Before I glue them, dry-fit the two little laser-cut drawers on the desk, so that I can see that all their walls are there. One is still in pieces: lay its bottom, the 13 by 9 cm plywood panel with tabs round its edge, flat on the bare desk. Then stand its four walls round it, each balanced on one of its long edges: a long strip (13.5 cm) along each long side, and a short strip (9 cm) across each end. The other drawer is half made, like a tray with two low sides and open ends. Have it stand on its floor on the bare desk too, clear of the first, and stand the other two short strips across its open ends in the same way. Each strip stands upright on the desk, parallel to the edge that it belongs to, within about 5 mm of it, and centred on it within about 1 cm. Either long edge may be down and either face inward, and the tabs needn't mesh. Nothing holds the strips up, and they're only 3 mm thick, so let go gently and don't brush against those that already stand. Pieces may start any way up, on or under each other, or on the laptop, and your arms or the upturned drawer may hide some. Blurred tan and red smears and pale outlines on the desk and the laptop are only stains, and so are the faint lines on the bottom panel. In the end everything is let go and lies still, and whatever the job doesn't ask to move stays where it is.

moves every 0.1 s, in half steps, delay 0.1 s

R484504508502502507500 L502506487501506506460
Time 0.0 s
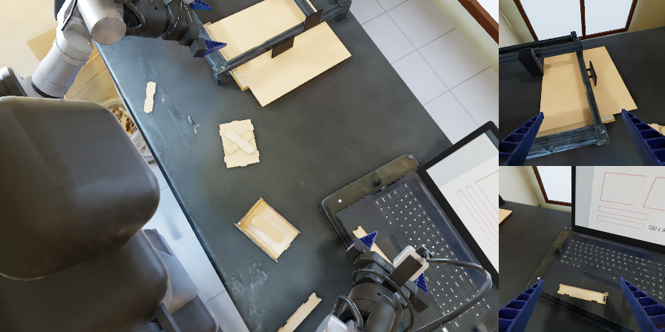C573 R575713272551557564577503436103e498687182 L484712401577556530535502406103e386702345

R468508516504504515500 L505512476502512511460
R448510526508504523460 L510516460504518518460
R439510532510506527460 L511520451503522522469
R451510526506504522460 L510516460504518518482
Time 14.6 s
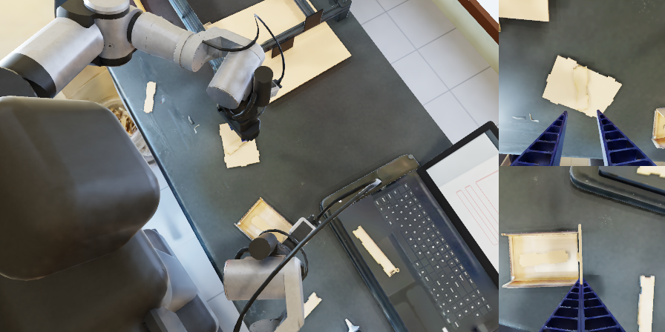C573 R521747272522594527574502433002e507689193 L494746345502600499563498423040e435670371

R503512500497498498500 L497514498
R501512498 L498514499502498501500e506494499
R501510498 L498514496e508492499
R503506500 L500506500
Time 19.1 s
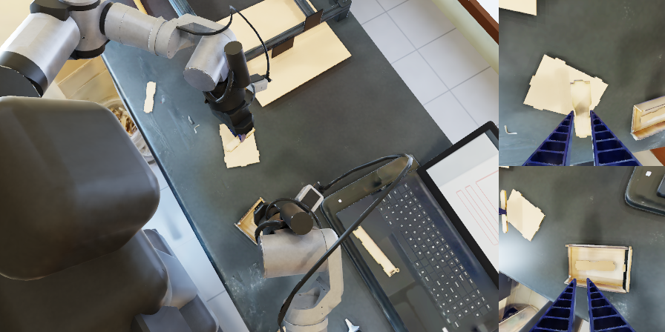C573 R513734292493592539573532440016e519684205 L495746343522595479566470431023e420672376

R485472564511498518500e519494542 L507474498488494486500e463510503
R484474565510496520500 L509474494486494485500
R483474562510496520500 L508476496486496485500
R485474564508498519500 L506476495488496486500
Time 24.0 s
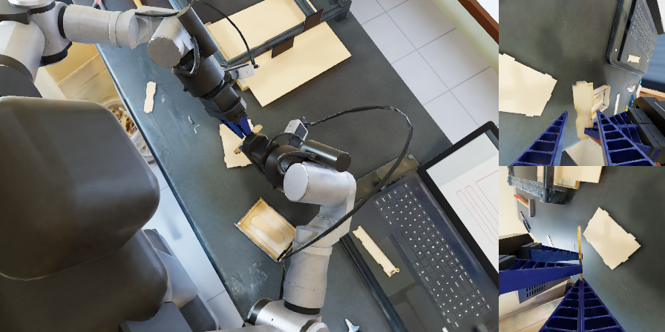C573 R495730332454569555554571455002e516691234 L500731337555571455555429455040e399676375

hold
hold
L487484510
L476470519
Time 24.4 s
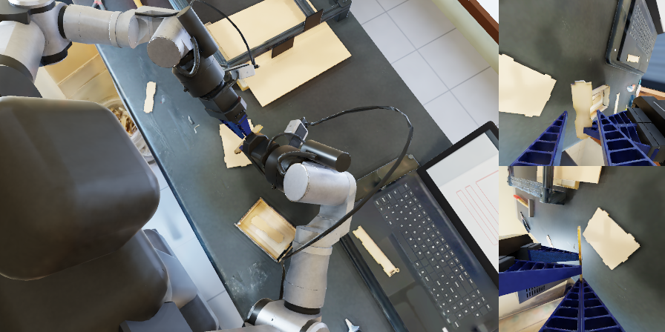C573 R496730332454570555554571455002e517691234 L500730337555571455555429455040e398675376

R500506487495500494500 L475478531503490510500
R498510476491500488500 L476492532504480521500
R491512461486498482500 L483502532507476525500
R491516448480500477500 L486512529508474526500
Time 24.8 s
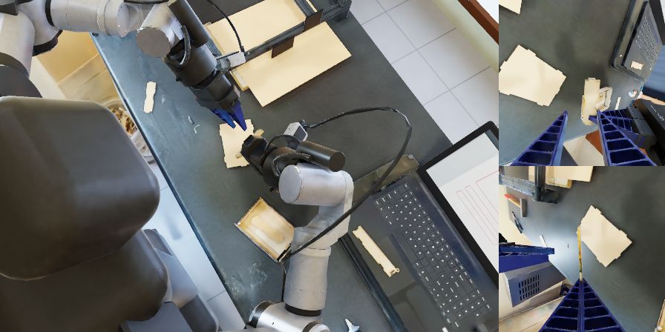C573 R496732329459575552557565451002e517691233 L496727343552576462566436461040e396669378

R491516446479500474500 L490520527508474526500
R489514447482498474500 L491520526508476526500
R489514447481498476500 L494522525508474526500
R491514448481498476500 L494524525507474525500
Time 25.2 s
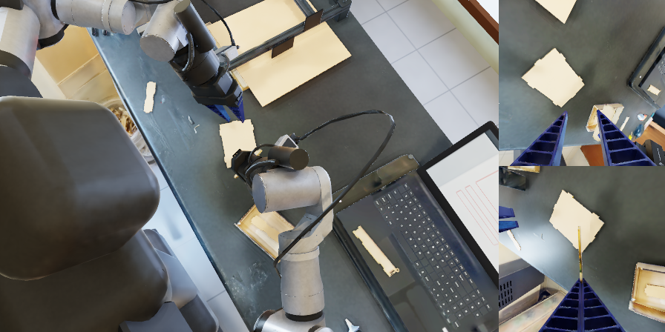C573 R495736317474588540566546441002e519689231 L493731349542587476583452472040e400667380

R491514451482498477500 L495524524507474525500
R491514451482498477500 L494526525508472526500
R491516451482498477500e522472514 L496526522508474526500
R490516453481498478500e527466517 L495526524505474526500
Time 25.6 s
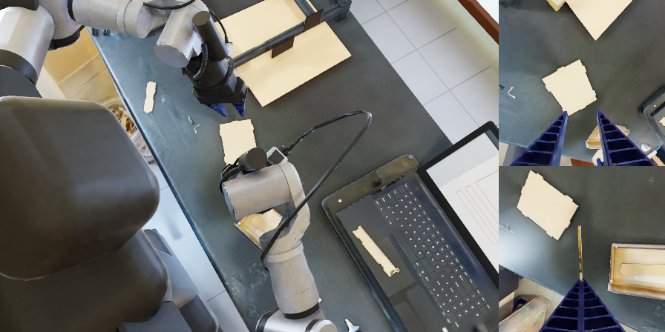C573 R495739307490596527572525435002e520688232 L492736354529595488595470489040e409667379

R494522458481498478500 L496528522505472526500
R495524464483498480500 L496528522508474526500e549518484
R493516480491498488500e513478520 L497518510505486516500e531516488
R494516488496498492500e518470516 L498520509504484515500
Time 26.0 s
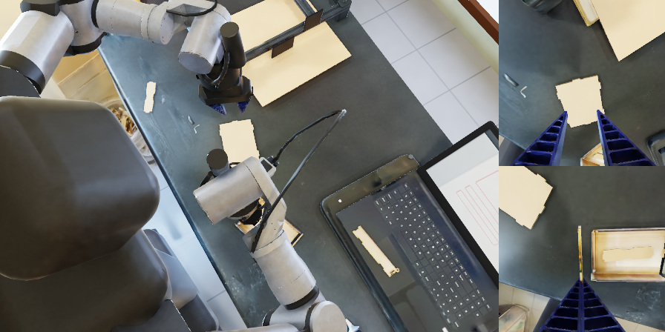C573 R494744299504599515574507433002e523684236 L491741358513599496599487505040e418670377

R500520487494498491500 L498524513506478519500
R496516489494498495500 L498520506504484515500
R496512495e512478514 L499516504502492507500
R498510499e516470512 L498518503502496504500
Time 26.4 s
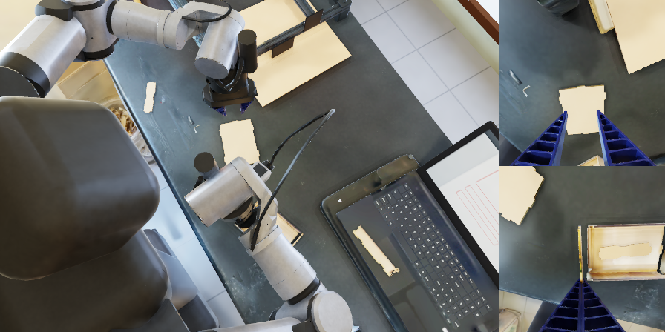C573 R493747297508599511574502433002e525681239 L491745360504600499599497516040e424671375

R501508498 L497518500502496504500
R498508499498498499500 L500516500
R498508499 L500514500500498503500
R497508500e509480512 L500514500500498503500
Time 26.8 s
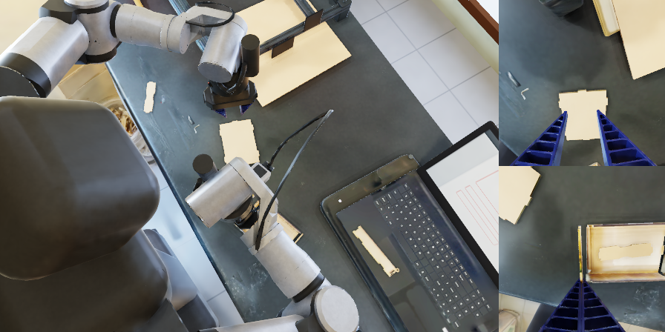C573 R494749296509599510574500433002e527677240 L491748360502600500598498518040e426672374

R497508500e512476511 L500514500500496503500e508494499
R503504500 L500508500e506492502
L498502503
L498502503
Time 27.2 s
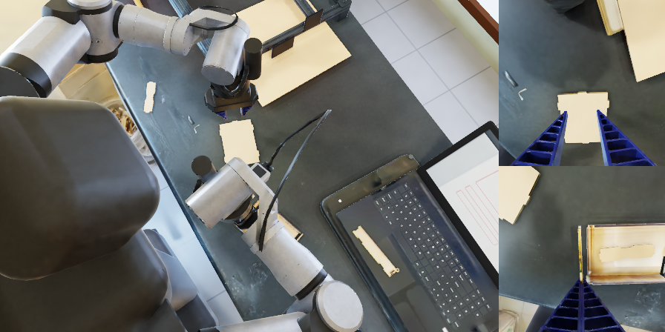C573 R494750296509599511575500433002e528675241 L491749360500600500598500519040e427672374

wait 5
R500506500 L498508506
R501510498 L497514510
R502520497501502498500 L496530515
R504528495 L498540516
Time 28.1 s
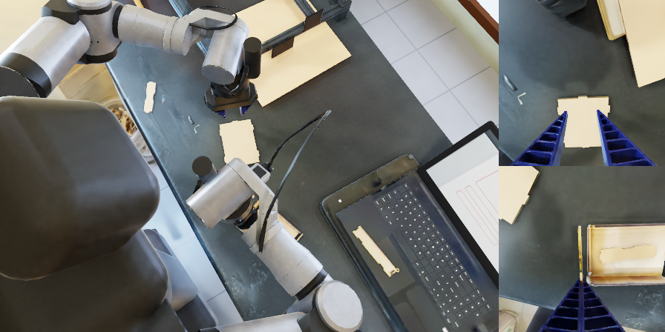C573 R494751296509599511575501433002e528675241 L490752362500600500598499520040e426673374

R502532494e498504499 L498542506
R502530497e497502500 L500538500
R504522498 L500528497
R501516498 L500520497
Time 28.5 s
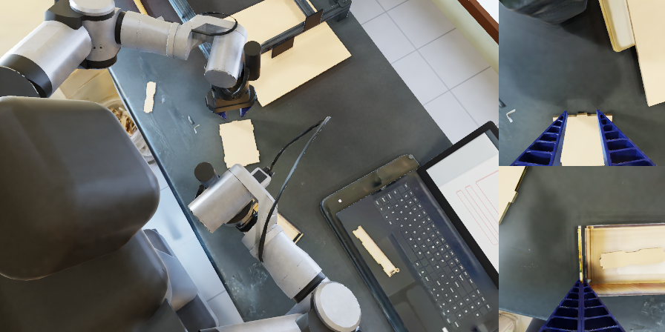C573 R494757296509599511574500433002e528676240 L490759363500600500598500520040e426675372

R496510499 L502510491
R497504500 L502504487
R496502499499500502514 L502502477
R497502498499500502514 L505502466
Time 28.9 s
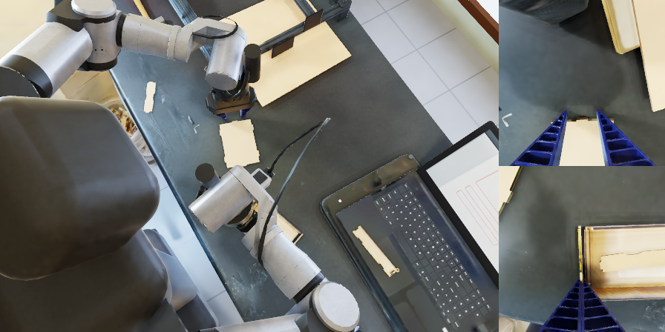C573 R495758296510599511574500433004e527677240 L490761363500600501598500521040e427676372

R497502500500500500509 L506502462
L505502464
L505502464
L505502466
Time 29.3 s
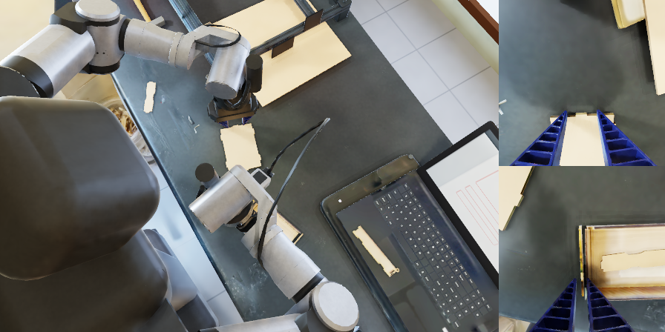C573 R494758296509599511574500433015e527677240 L491761358500600501598499521040e428677371

R500490500 L502492477
R500478500 L500482487
R503452502506502502500 L496450502500504500500
R505434504511504506500 L493424510500506500500
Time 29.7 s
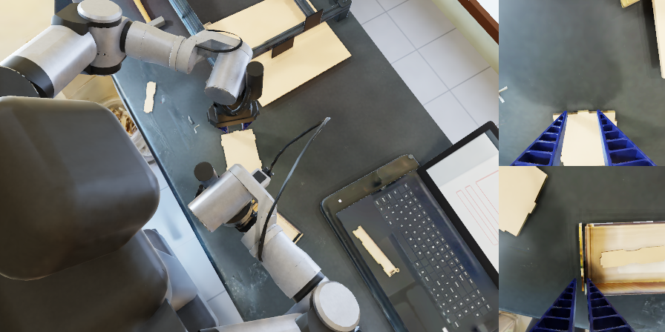C573 R494755295509599511574501432015e528676239 L491758354499600500598501519040e428676371

R511440506518506509500 L475434517500508497500
R515454506523508510500 L453456523500508497500
R513464502522508511500 L442470524500508500500
R516468505522508511500 L442480521500508500500
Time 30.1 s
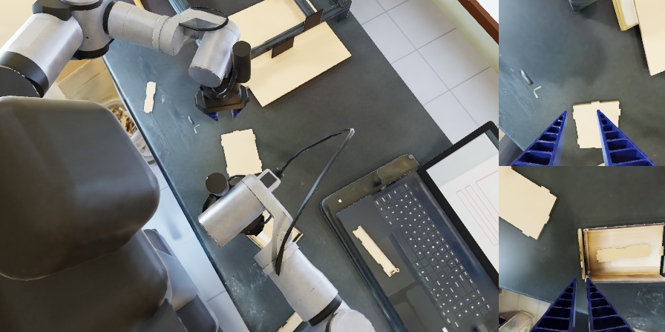C573 R496745296503597523570514430015e532670229 L484747359500600500599500515040e421670376

R521470506520508510500 L438490523500508500500
R522472504520506510500 L435494524500508500500
R525474503520506510500 L438494523498508499500
R528478503520508510500 L436494522498508499500
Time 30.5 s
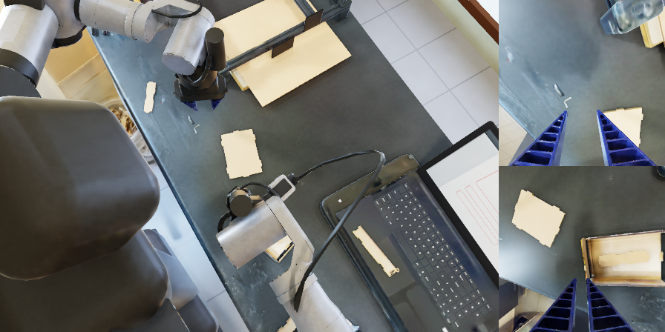C573 R500739297498593537564530429015e533666216 L471745364500600500600500509040e408666380

R526478505518508509500 L437494525500506500500
R526480502518508509500 L437494525500506500500e434478501
R528480503518508509500 L435496524500508500500e434474498
R529482501517508510500 L436496522500508500500
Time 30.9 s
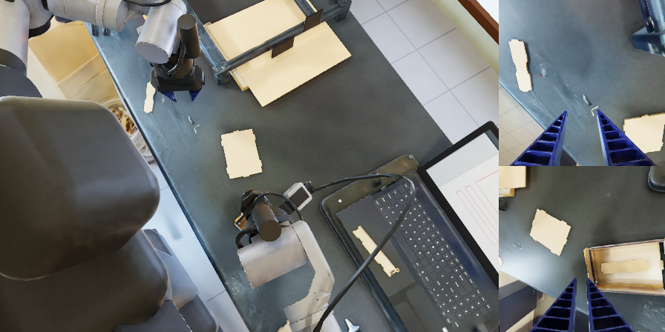C573 R506734298494587550558544431015e532662204 L457744370499600500600501505040e395660381

R529482504518508509500 L437496525500508500500
R532482504517508508500e484488458 L435496527498506499500
R529484501516506509500 L435496524500506500500
R530484503516508509500 L442500521500506500500
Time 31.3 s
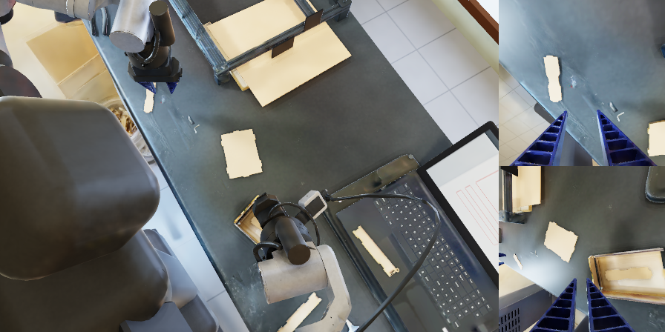C573 R511731299490579561551556435015e529658195 L444744375500600500600500499040e384651380

R528488503514508505500 L454506515500506500500
R522490501512506504500 L462508514
R516492502509504504500 L470504510500504500500
R513496500 L482502507
